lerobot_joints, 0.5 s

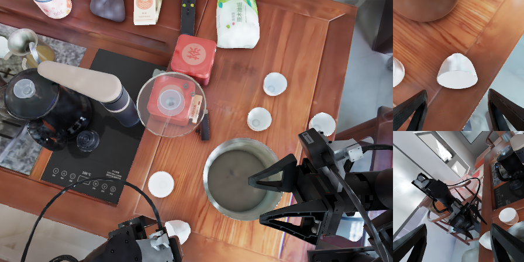R joints 25 59 18 40 -65 44, 163 -63 232, -1 100 -1, 70 0 -71, 73. L joints -60 45 21 -32 8 12, 88 113 64, 16 -54 -82, -96 -28 0, 71. Camera 173 38 630, 24 -2 -97, -6 -100 1
{"right_j1.pos": 25.4, "right_j2.pos": 59.2, "right_j3.pos": 18.2, "right_j4.pos": 39.9, "right_j5.pos": -64.9, "right_j6.pos": 44.4, "right_grip.pos": 74, "left_j1.pos": -59.9, "left_j2.pos": 45.3, "left_j3.pos": 20.7, "left_j4.pos": -31.8, "left_j5.pos": 7.6, "left_j6.pos": 11.8, "left_grip.pos": 73}

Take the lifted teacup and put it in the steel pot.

{"right_j1.pos": 25.4, "right_j2.pos": 59.2, "right_j3.pos": 18.2, "right_j4.pos": 39.9, "right_j5.pos": -64.9, "right_j6.pos": 44.4, "right_grip.pos": 73, "left_j1.pos": -60.4, "left_j2.pos": 54.3, "left_j3.pos": 18.1, "left_j4.pos": -20.7, "left_j5.pos": 8.3, "left_j6.pos": 12.2, "left_grip.pos": 73}
